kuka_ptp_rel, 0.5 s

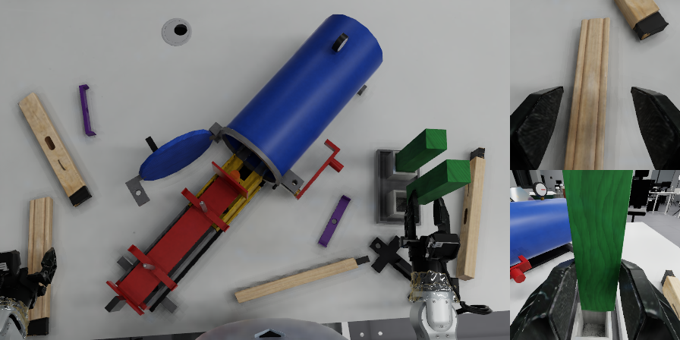R joints 42 -37 2 -22 34 -22 -7, 235 -256 129, 100 -8 -2, -8 -100 0, 30. L joints 40 49 31 -9 -45 34 -20, 175 379 51, 71 7 -70, 9 -100 0, 54. Camera 123 12 839, 23 -1 -97, -4 -100 0

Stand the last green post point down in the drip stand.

R: PTP_REL {A1 -0.07, A2 0.18, A3 0.08, A4 0.40, A5 -0.14, A6 -0.34, A7 0.06}
R: GRIP(15.2)
L: GRIP(55.4)
